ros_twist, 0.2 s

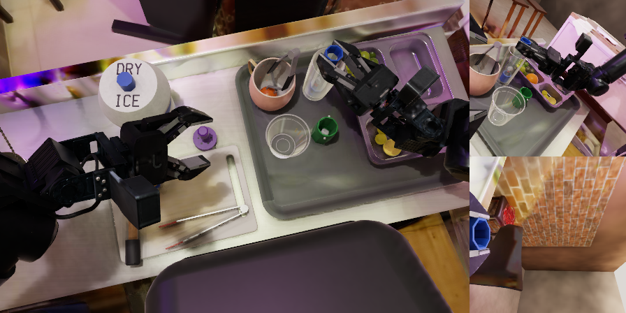R 446 -225 176, 84 54 0, 54 -84 -1, 31. L 313 31 253, 15 -87 -46, -71 23 -67, 69. Camera 152 15 821, 22 -4 -98, -20 -98 0

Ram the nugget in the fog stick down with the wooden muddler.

right_twist: {linear: {x: 0.000, y: 0.000, z: 0.000}, angular: {x: 0.00, y: 0.00, z: 0.00}}
right_gripper: {position: 0.015}
left_twist: {linear: {x: -0.255, y: 0.100, z: -0.238}, angular: {x: 1.23, y: -0.55, z: -1.25}}
left_gripper: {position: 0.070}
